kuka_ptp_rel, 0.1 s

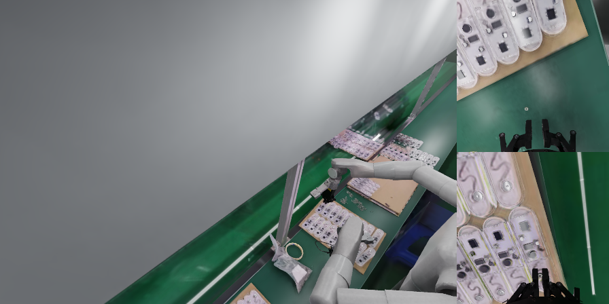R joints 75 29 -100 -53 17 34 63, 518 -259 37, 0 -1 -100, 97 -24 0, 5. L joints -61 32 88 -109 17 55 -80, 294 54 52, -2 -4 -100, -92 40 0, 15. Camera 223 781 1139, 59 -52 -62, -66 -75 0

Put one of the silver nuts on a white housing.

R: PTP_REL {A1 -0.24, A2 -0.22, A3 0.10, A4 0.38, A5 0.06, A6 0.02, A7 -0.16}
R: GRIP(1.6)
L: PTP_REL {A1 -1.28, A2 -0.84, A3 1.68, A4 1.05, A5 -1.71, A6 -0.16, A7 1.34}
L: GRIP(14.5)
